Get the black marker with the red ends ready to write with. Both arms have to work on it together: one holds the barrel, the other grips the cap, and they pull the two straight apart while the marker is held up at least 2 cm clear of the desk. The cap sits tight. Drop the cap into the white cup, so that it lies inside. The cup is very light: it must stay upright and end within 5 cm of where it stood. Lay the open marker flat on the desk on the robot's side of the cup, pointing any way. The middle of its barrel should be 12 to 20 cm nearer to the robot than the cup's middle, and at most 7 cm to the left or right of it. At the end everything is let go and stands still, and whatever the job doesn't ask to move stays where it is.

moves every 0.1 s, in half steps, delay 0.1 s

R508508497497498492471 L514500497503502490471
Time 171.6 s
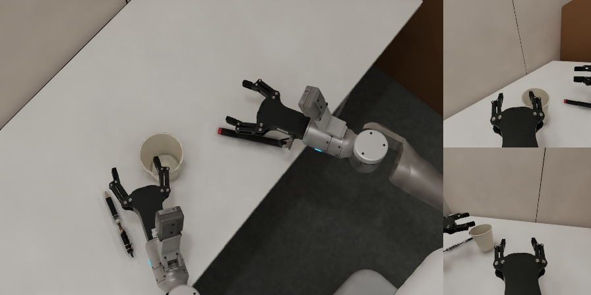C574 R503813365408507539539500592072e636807302 L458807333466501594592520533072e508805193

R517514491495496484471 L527500492505504478471
R527518488494494474480 L543500487508506466481
R531524484490492469495 L551498483511506461500
R537526481488492465500 L563498482511508455500
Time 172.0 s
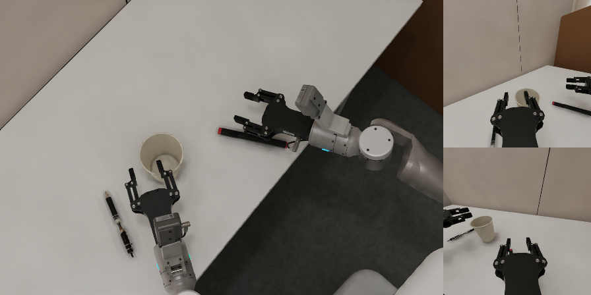C574 R507818363409523536536499593044e640805304 L465808331470502595595502530044e512806191

R540530479489492461500 L567498481514508449500
R542528477489490459500 L570498479514508447500
R542528479487490457500 L572500477514508447500
R539524483489490459500 L570498479514508449500
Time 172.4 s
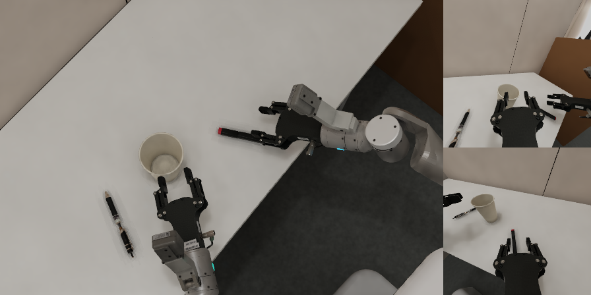C574 R516826358419553526530498595043e644802310 L479807327477503597591464523044e522807186

R535522482489490461500 L570500479514508449500
R533522482490490465500 L561498480511508453500
R527518484492492469500 L555500482509508459500
R521516489494494476500 L539498487508504468500
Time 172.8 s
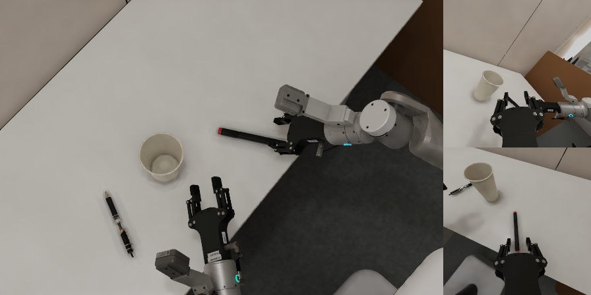C574 R524833354436575516523499597043e642799319 L492807324484502599573433513044e532807182

R513510493495494484500e498468556 L531500490506502476500
R508506499497498490500e507470545 L516500495503502488500
R505502508 L504498498
hold
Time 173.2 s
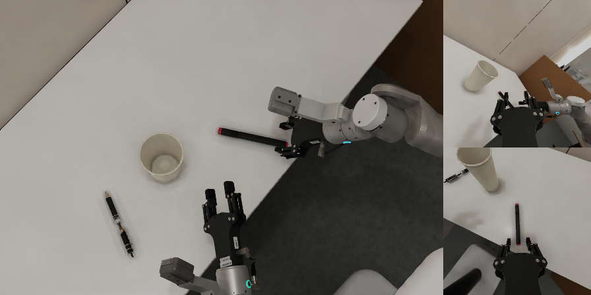C574 R526834352444582512521500598043e641795327 L497807322486501599564424509044e537806181

hold
hold
R486522505
R469542508
R468544506
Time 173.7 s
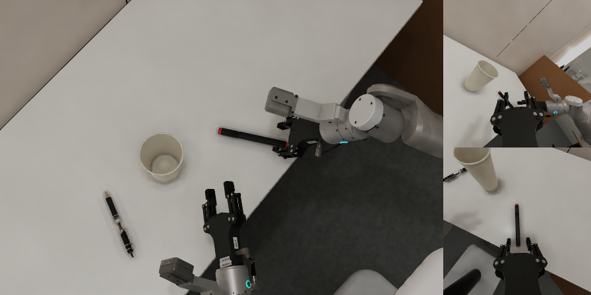C574 R524837353444582512521500598043e639795327 L497807322486500599564424509044e537806181

R472536502e483496515
R482522501500500502460e493490518
R494512504502500500460
R498504504500500500469
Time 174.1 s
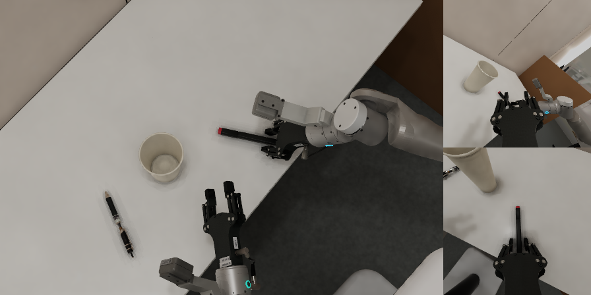C574 R520843354444582512521500598023e636795330 L497807322486500599564424509044e537806181

R498500502500500500486
R500500500500500500486
R500500498500500500486
hold
R498480494499496508490
R495460492501492514490
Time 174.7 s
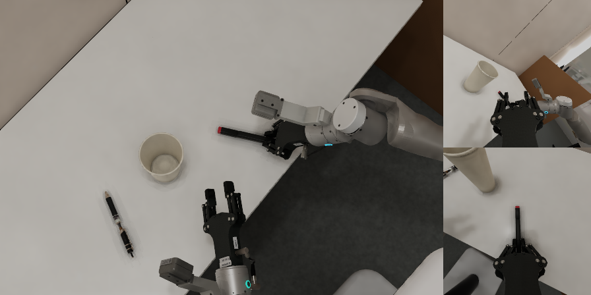C574 R519843354443581511520500598015e637794330 L497807322486500599564424509044e537806181

R488444477502484530490
R481438459501478544490
R482450443503476548490
R479456432503476550490
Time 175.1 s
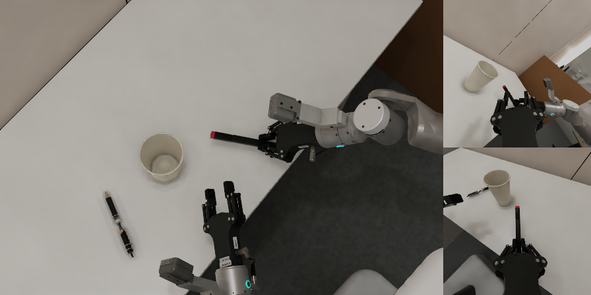C574 R515831348423564504507503600015e645789330 L497807322486500599564424509044e537806181

R479464428501476548490
R480470435501478544490
R485480451500482534490
R486482463498486526490
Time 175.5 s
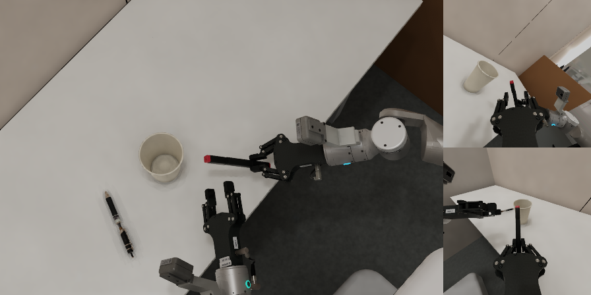C574 R510822334406534490490501599015e651788326 L497807322486500599564424509044e537806181

R493490483499494514490
R498500494
hold
hold
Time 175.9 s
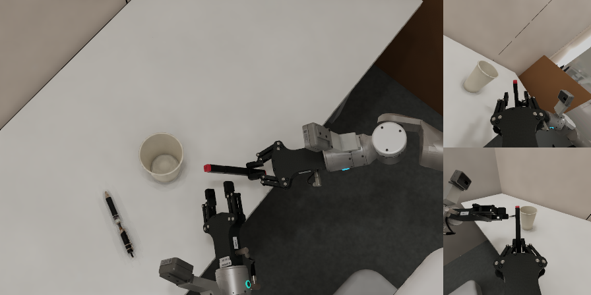C574 R509820331404526486486500599015e651790325 L497807322486500599564424509044e537806182

hold
L494500526
L491498549
L492498554
L495500544
L498502528500502502460
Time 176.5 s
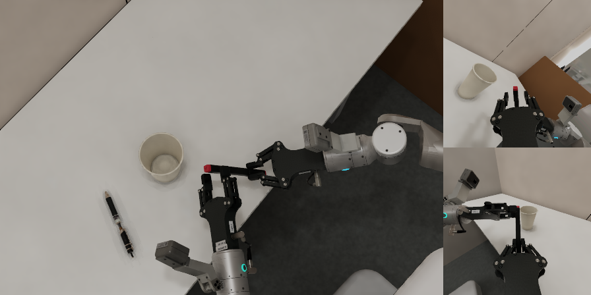C574 R509820331404526486486500599015e651790325 L495806330486500599564423509044e535808188

L501502514500502502460e480502507
L502502506498500500469e484500499
L504502502498500500488
L504502500500500500488
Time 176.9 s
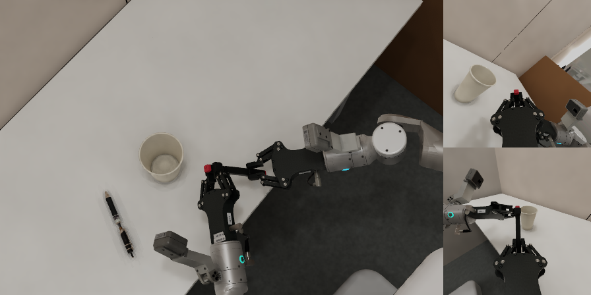C574 R509820331404525486486500599015e651790325 L494806333486501599564424510013e532809190

L504502500500502500488
L504502500
hold
hold
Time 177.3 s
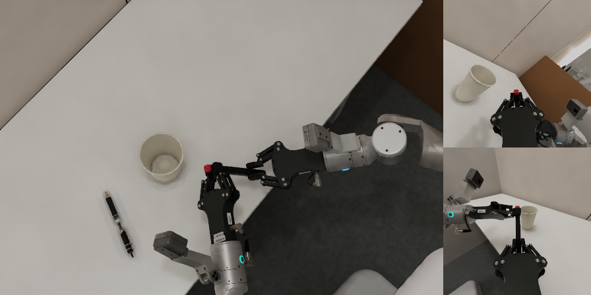C574 R509820331404526486486500599015e651790325 L495806333486501599564424510013e532809190

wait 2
R502502500 L500498500
R504502500 L498496500
R508506503 L488488499
R512510503 L480480499
R516514503 L472476496
R518520505 L466474496
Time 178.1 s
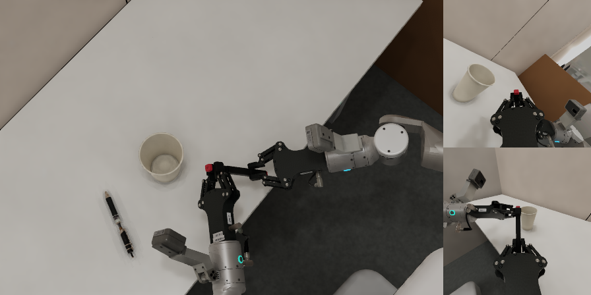C574 R510820331404524486485500599015e652790324 L495806333489502599563423509013e531809190

R514522505 L464476496504494502490
R506510504 L486486499
R504506504 L496492500
R504504504 L496494500
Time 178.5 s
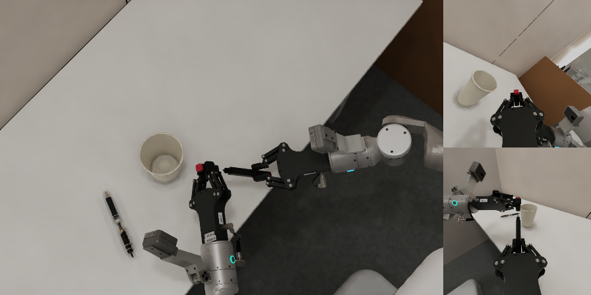C574 R512822331404525486485500599015e653789324 L491803332487501599564424509013e529809191

R502502504 L496494500
L494496500
L496498500
hold
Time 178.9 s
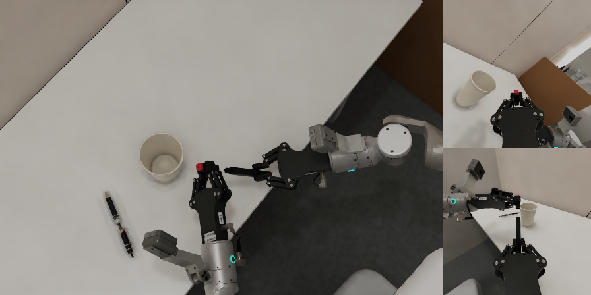C574 R512823331404526486486500599015e652789325 L491803332487500599564424509013e528809191

hold
R491516489503498480490 L486504505489502513490
R484532477507496462490 L473510510480504525490
R471530460511492451490 L457508517473506536490
R463536451512492441490 L450512521467510544490
R459532451512492441490 L444512524463510548490
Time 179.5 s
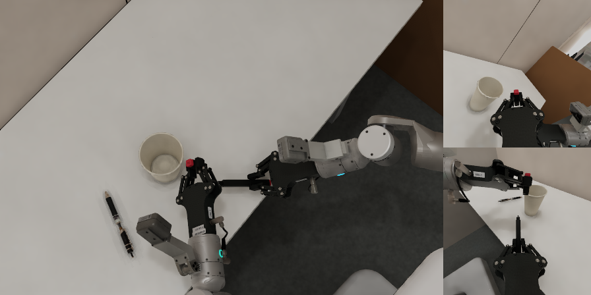C574 R510833327418556486484501599015e644790329 L485805335489514598578439517013e519808194

R459532455512490443490 L440512526461510549490
R470532472509492462490 L446512526463510548490
R479528485505496482490 L448514525465510546490
R494526494503498492490 L462514521473508536490
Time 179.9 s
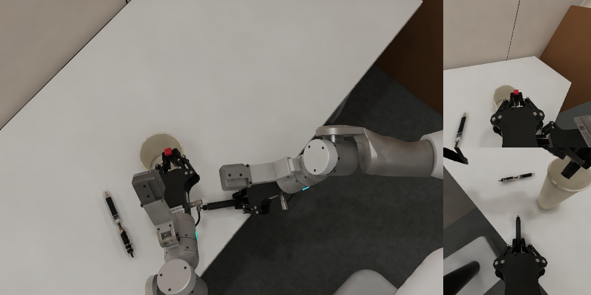C574 R504841320443581488479500598015e623795334 L474809339487537592594474523013e502804201

R496514494 L471512518480506527490
R496504498 L485510509489504513490
Re497494508 L494504504496502506490
Re497494508 L498506500
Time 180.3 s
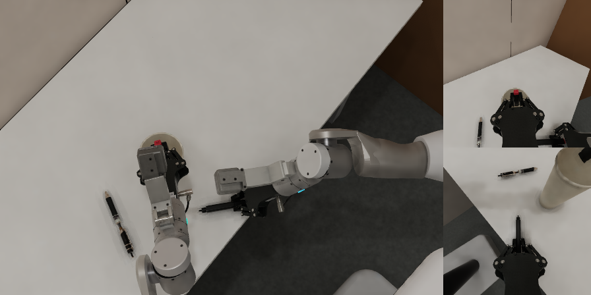C574 R504843320444582488479500598015e621795334 L469810342484545588597492521013e494799206

L498504498
L498504498
L498504498
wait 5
R502500498500500500515 L500500500500500500517
R502500498500500500515 L500500500500500500517
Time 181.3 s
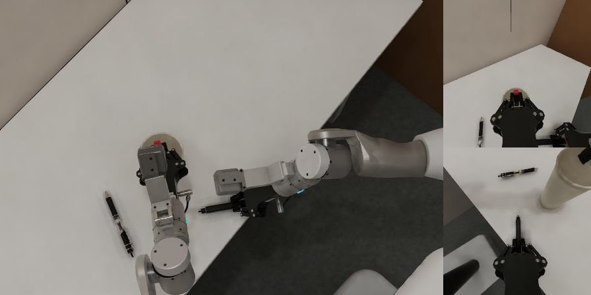C574 R503843320444582488478500598015e621794335 L469811342484545588597493521014e494799206

R500500498500500500512 L500500500500500500514
hold
hold
hold
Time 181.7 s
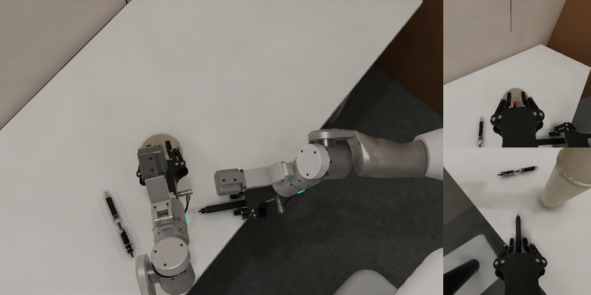C574 R504844320445582488479500598027e621794335 L469811342484545588597493521029e494799206

hold
R510474501500500500519 L505486478500500500519
R520452505500500500519 L509472455500500500519
R529434512500500502531 L511468433502500498530
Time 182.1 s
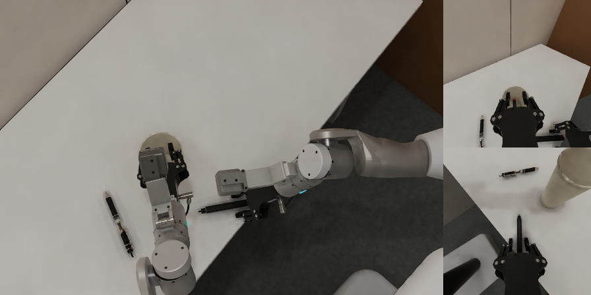C574 R505841319445583488478500598038e622794335 L470809339484546587597493521040e494799203

R537428513500500500521 L513474421502498498520
R535438510502502500520 L513486427500498500519
R529448514504502502510 L514492439500500500510
R517474509502500500506 L506496466500500500506
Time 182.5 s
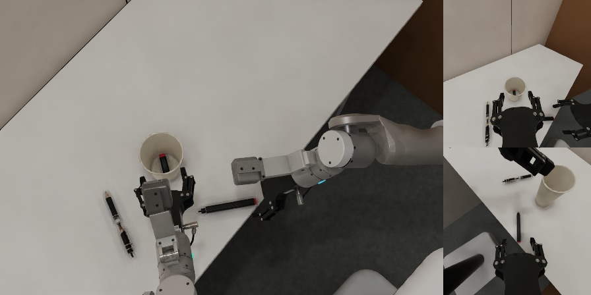C574 R512828321445582487479501598068e627789340 L472805325484545588597492522069e496799192

R506492506 L503498488
hold
hold
hold
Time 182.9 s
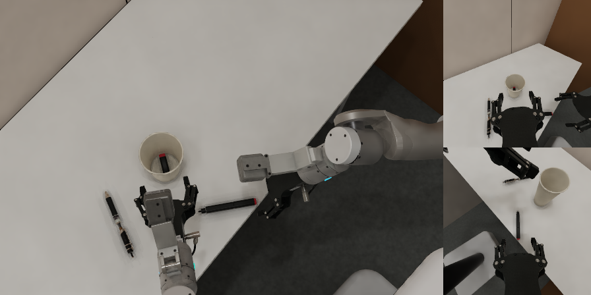C574 R513826321445583488479500598071e628786342 L473805323484546588597493522072e497799188

hold
hold
hold
hold
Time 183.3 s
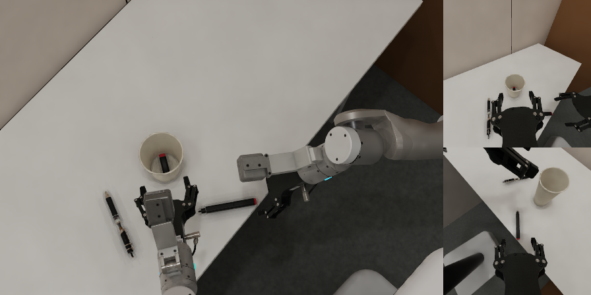C574 R514826322445583488479500598071e628786342 L473805322484546588597492522072e497799188

hold
hold
hold
hold
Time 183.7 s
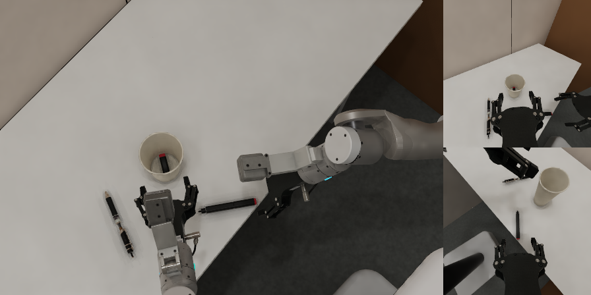C574 R514826322445583488479500598071e628786342 L473804322484545588597492522072e497799188

hold
hold
hold
hold
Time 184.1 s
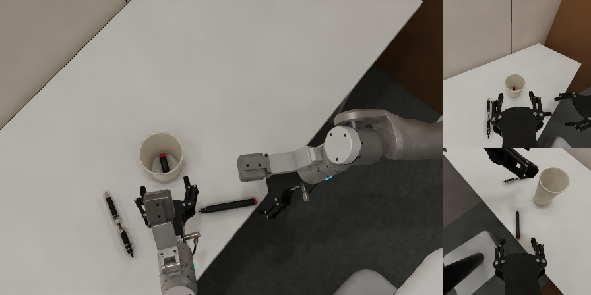C574 R514826322445583488479500598071e628786342 L473804322484545588597492522072e497799188

done
